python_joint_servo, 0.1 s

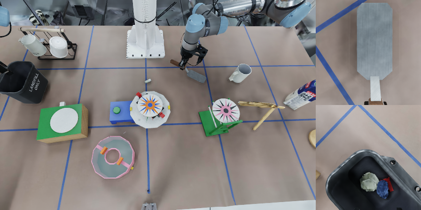R joints 71 -109 121 -84 131 72, 368 -652 216, 0 0 -100, -72 -70 0, 55. L joints -18 -103 -118 -93 -102 -135, 256 225 68, -1 1 -100, 84 -55 -1, 21. Camera 852 -1 823, -41 6 -91, 6 100 4
right.servo_j([1.236, -1.897, 2.116, -1.471, 2.286, 1.255])
right.gripper.move(0.055)
left.servo_j([-0.306, -1.805, -2.065, -1.620, -1.777, -2.354])
left.gripper.move(0.021)

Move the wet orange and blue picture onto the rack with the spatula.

right.gripper.move(0.056)
left.servo_j([-0.314, -1.814, -2.063, -1.614, -1.775, -2.260])
left.gripper.move(0.000)
